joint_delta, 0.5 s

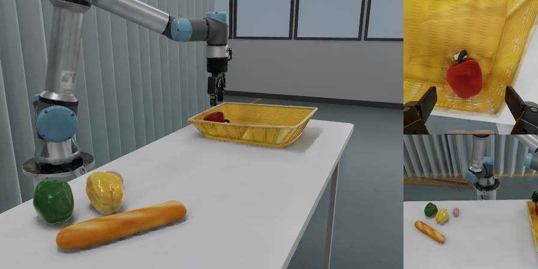R joints 173 -102 -101 -67 90 42, 200 531 118, 0 0 -100, 66 -75 0, 89. Camera 1364 -224 393, -83 49 -27, 51 86 0

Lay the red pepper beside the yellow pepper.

R517506494501500485500
